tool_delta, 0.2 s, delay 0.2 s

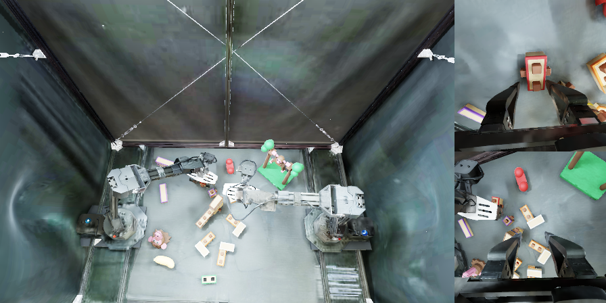R 63 1070 346, -8 92 39, 98 15 -15, 45. L -108 1222 434, -1 100 -1, 94 1 -35, 51. Camera 1241, 1 89 45, 100 -2 0

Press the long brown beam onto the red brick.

R508536509517525444501 L469503431498502505501
